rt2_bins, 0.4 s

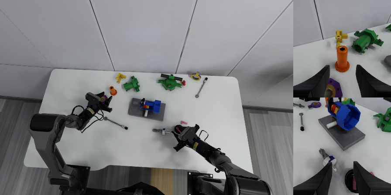R 240 -184 92, 57 59 -57, 73 -69 1, 37. L 424 209 62, 82 -41 -40, -44 -90 0, 49. Camera 58 -45 958, 38 3 -92, 5 -100 -1

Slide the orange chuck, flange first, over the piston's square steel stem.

0 128 128 128 128 128 128 159 139 124 124 127 126 129 158
